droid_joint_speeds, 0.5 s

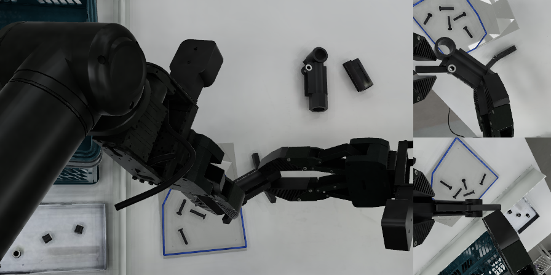R joints -33 -33 41 -57 26 -50 43, 448 -97 102, 12 76 -63, 69 40 61, 30. L joints -62 18 -65 -54 98 78 2, 399 -14 136, -24 -58 -78, -31 -71 62, 20. Camera 295 193 846, 26 -25 -93, -6 -97 24

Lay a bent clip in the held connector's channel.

[0.02, -0.05, -0.01, -0.14, -0.20, 0.18, 0.30, 1.00, 0.04, 0.21, -0.07, -0.14, 1.15, -0.25, 1.11, 0.80]
